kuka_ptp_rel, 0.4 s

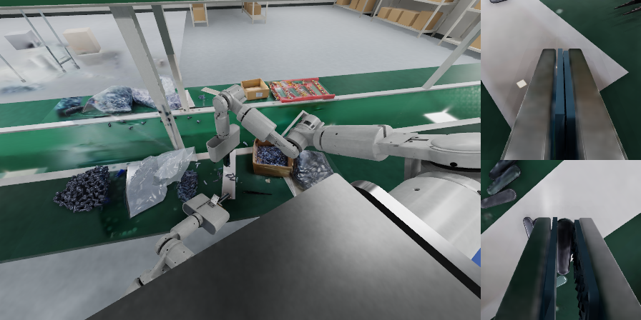R joints -36 91 65 -58 21 108 2, 506 -207 70, 0 0 -100, 35 -93 0, 6. L joints -89 -105 152 -82 4 33 5, 378 -139 15, 38 -80 -47, -91 -42 -1, 0. Torso joints 196. Base. Head -28 52. Camera 54 -29 689, 55 -31 -78, -49 -87 0

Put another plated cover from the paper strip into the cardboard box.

R: PTP_REL {A1 -0.31, A2 -10.98, A3 2.54, A4 -14.87, A5 7.36, A6 11.26, A7 -3.47}
R: GRIP(1.4)
SET_base({forward 0.0, left 0.0, turn_left 0.06})
